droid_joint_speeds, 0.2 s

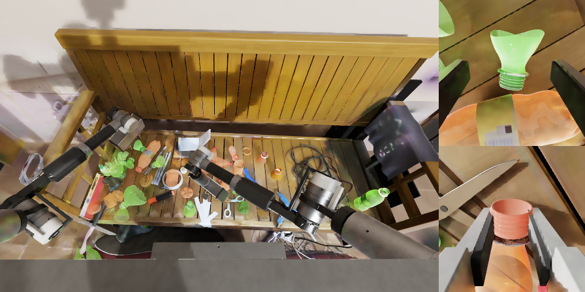R joints 140 -115 -154 -28 21 86 -86, 470 5 25, 10 -28 -96, 65 74 -15, 19. L joints -115 -79 129 -69 -10 76 -93, 694 393 84, 23 14 -96, 84 -52 13, 50. Torso joints 319. Base. Head 0 57. Camera 145 -1 905, 54 0 -84, 0 -100 0

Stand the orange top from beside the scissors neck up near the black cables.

[0.00, 0.10, 0.00, -0.32, 0.00, 0.22, 0.03, 1.00, 0.00, 0.00, 0.00, 0.00, 0.00, 0.00, 0.00, 0.39, 0.000, 0.000, 0.000, 0.00, 0.00, 0.00]
